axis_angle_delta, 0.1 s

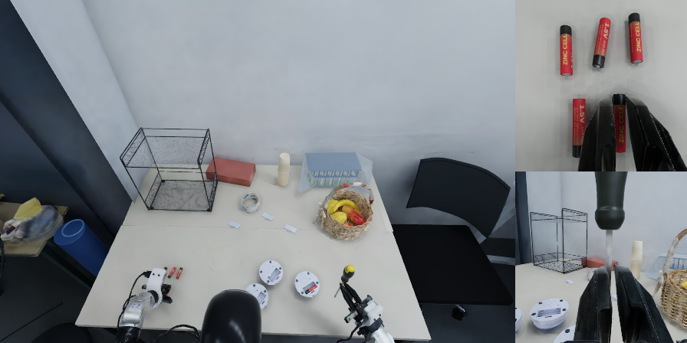R 220 -288 193, 79 53 33, 55 -83 1, 4. L 272 307 17, 63 -12 -77, -18 -98 1, 9. Camera -83 -61 1000, 69 4 -72, 3 -100 -3

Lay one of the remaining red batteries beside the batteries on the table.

right position: 0.0 0.0 0.0; rotation: -0.63 0.57 -0.53 0.1; gripper: 0.0
left position: -0.3 0.5 -0.3; rotation: 0.24 0.70 0.67 1.3; gripper: 2.2
